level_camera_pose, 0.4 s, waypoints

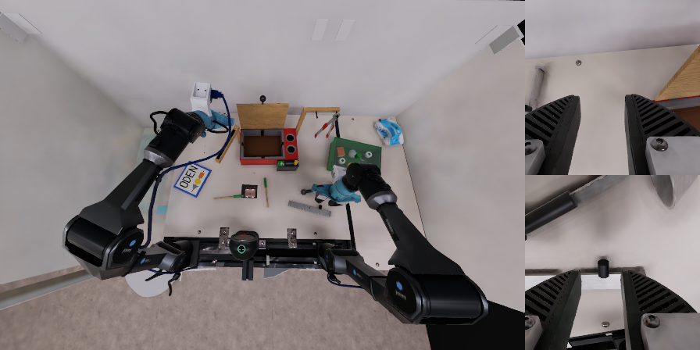R 261 635 74, -4 98 -17, 97 0 -25, 32. L -164 499 368, 5 74 67, 99 3 -10, 35. Camera 691, 1 96 28, 100 -1 0
R565659269496598483597500475032 L459625342505574567599503490035

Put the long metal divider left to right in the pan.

R565659269496598483597500475031 L425650347509581558598501482034
